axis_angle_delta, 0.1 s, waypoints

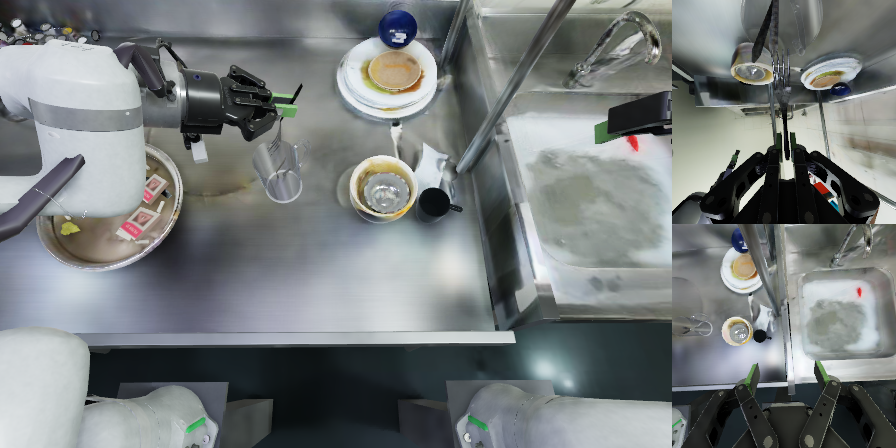R 343 -362 379, 47 1 -89, -2 -100 -2, 88. L 495 82 271, 32 -84 -45, 95 31 10, 15. Camera 74 3 699, 43 -1 -90, -1 -100 0

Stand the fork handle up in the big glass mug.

right gripper: 8.8
left position: -0.2 0.2 -0.3; rotation: 0.98 -0.03 0.17 0.4; gripper: 0.0
